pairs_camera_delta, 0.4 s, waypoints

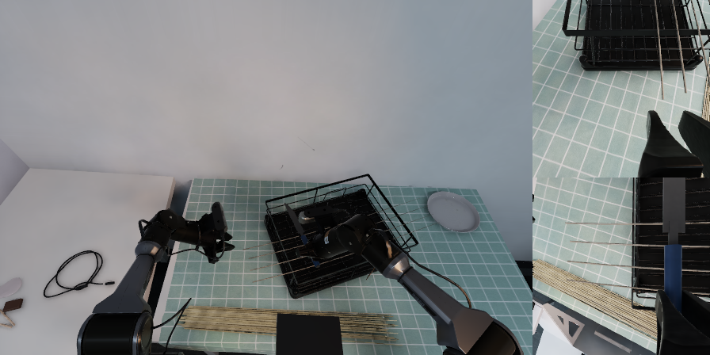R 123 200 744, -28 42 86, 93 -10 35, 15. L -110 190 807, 62 35 70, 28 74 -62, 23. Camera 925, 0 -63 -77

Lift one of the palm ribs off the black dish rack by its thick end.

R: position x=-12 y=-5 z=+0 rotation rx=+0.9 ry=-0.9 rz=+0.2 grip=-15 | L: position x=+0 y=+0 z=+0 rotation rx=+0.1 ry=+0.0 rz=+0.1 grip=-1
